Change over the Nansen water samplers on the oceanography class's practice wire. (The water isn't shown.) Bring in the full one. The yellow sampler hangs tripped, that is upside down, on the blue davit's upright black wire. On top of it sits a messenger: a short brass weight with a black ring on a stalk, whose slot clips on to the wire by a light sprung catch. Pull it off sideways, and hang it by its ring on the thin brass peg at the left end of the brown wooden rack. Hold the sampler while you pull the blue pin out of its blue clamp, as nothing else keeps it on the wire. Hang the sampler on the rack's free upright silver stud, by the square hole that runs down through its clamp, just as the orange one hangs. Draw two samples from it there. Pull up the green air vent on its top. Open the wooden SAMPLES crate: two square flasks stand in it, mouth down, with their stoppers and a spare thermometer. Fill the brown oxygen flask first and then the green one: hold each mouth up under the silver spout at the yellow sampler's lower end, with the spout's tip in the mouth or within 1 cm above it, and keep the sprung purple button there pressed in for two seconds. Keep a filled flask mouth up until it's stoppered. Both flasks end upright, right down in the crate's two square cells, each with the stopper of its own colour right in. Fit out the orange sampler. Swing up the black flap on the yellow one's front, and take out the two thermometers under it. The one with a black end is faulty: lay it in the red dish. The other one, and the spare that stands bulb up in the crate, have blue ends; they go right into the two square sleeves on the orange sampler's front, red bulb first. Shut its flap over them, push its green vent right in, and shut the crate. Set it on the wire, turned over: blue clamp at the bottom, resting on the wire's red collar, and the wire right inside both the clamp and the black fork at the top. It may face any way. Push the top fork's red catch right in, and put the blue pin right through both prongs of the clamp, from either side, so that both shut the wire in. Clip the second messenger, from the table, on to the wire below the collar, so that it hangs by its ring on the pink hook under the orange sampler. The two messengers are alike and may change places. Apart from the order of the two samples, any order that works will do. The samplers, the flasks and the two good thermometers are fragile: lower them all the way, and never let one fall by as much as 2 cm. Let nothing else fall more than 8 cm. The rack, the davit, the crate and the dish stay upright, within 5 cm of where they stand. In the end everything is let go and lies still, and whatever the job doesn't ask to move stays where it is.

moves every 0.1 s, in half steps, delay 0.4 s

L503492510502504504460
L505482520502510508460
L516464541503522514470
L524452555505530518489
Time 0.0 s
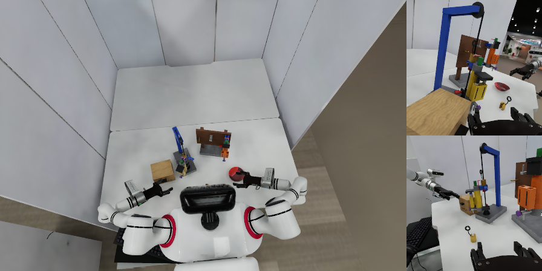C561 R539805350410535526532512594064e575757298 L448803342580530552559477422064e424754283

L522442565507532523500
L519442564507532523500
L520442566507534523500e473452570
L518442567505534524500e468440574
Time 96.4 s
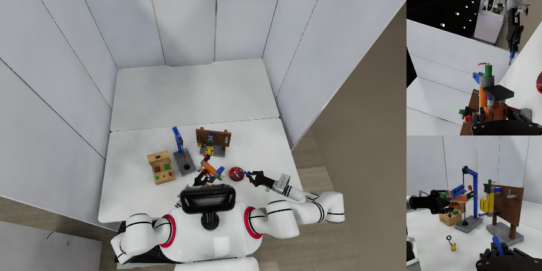C561 R554793352418525551553500585012e618723290 L501782350561496579511599497045e418751257

L501492502564494582490e509500491
L500492500563494580490
L498494501563494580490
L501494502553496565490
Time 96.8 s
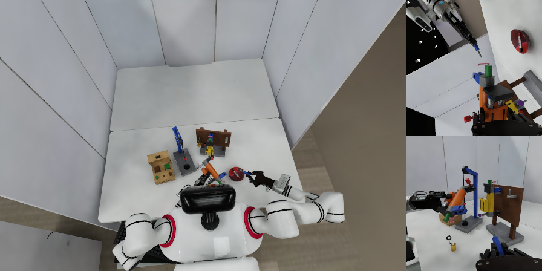C561 R554793352418525551553500585012e618723290 L501782350561496579446571545045e423752252

L499496503542496553490
L485492501525492528490
L469490500509488504490
L445492499504482498490e490490485
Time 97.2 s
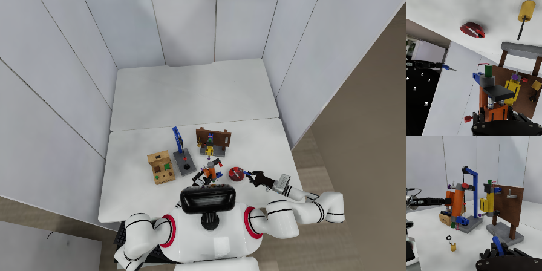C561 R554793352418525551553500585012e618723290 L501782350561496580422516560045e425752249

L428492500505478497490e487488484
L428494499504480496490
L428492500505478497490
L425490502506476499490
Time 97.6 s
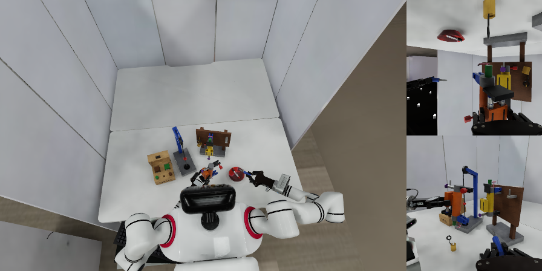C561 R554793352418525551553500585012e618723290 L495781349555495583416499555045e426751247

L426492504505476497490e496496496
L427488510509476495490e493502508
L426488517509478495490
L429484518510478497490
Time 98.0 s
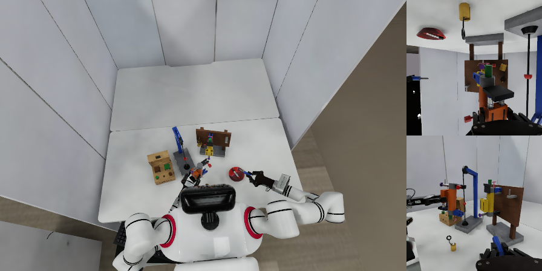C561 R554793352418525551553500585012e618723290 L481781349542491590409499542045e425750244

L461486511507486496490
L468488512507488496490
L463490515507486496490e503508514
L459486516508486498490e499506516
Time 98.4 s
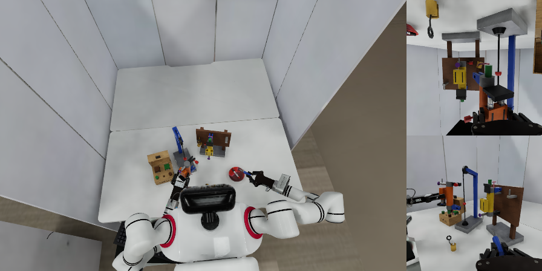C561 R554793352418525551553500585012e618723290 L466780352526486595404499526045e426750244

L471488513506490499490
L476488510505492497490
L479490508505492497490
L485490505504494498490
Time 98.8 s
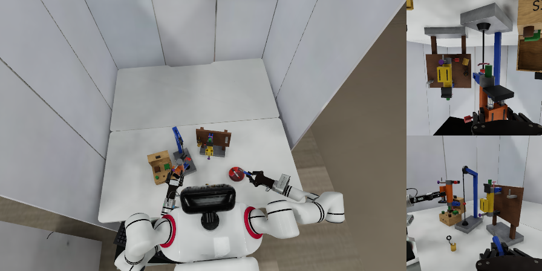C561 R554793352418525551553500585012e618723290 L460779354519483597402500519045e427751245

L493492508
L498494510
L502494513
L504494512
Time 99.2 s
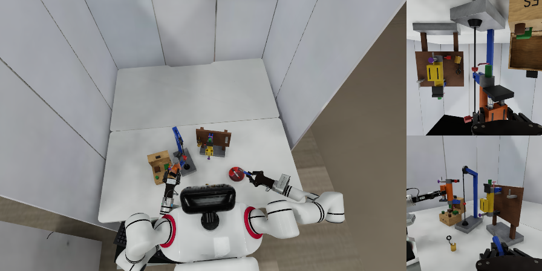C561 R554793352418525551553500585012e618723290 L456778356514481597401500515045e428752247

L504494512e493504517
L503494510e491504518
L500492504
L496494500
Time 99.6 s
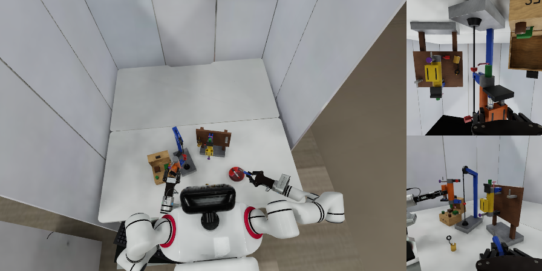C561 R554793352418525551553500585012e618723290 L457778358514481597401500514045e428752248

L496494500
L496494502
L498494501
L498494501
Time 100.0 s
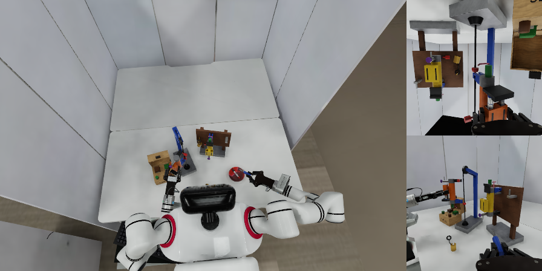C561 R554793352418525551553500585012e618723290 L457778358514481597401500514045e427753249

hold
hold
hold
hold
R481500503 L502500504
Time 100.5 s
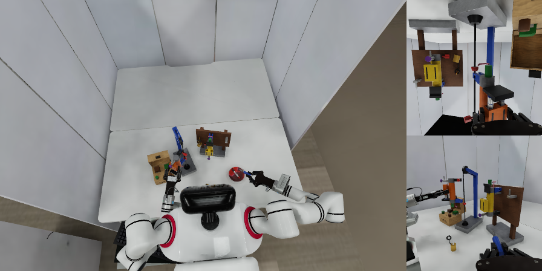C561 R554793352418525551553500585012e618723290 L457777358514480597401500514045e427753250

R465500506 L505500509
R448498513 L508500512
R437498518 L512502514497502499490
R430498517 L509502513
R432500516499500498490 L508500512
R430498517 L505502511e495504516
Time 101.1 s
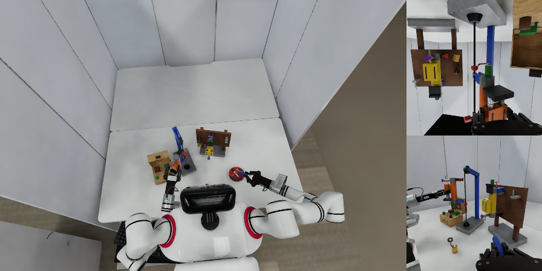C561 R548793353418526551553500585012e618723290 L457777360514480597401500514045e427753250

R429496518 L508500512e494504519
R456500511 L504500507
R456500511498500501490 L504502504
R443500516 L505504506
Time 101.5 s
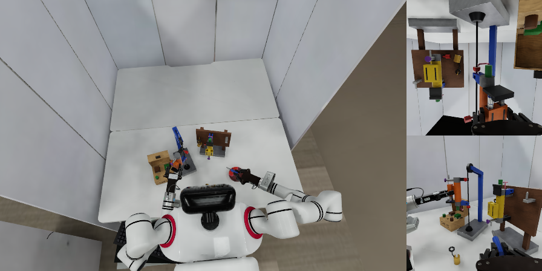C561 R534793356418526551552500585012e617725292 L459777362514481597401500515045e427753252

R423494517 L506504508
R454498510 L505502506
R454498510498500501490 L504504503
R440500515 L502504504
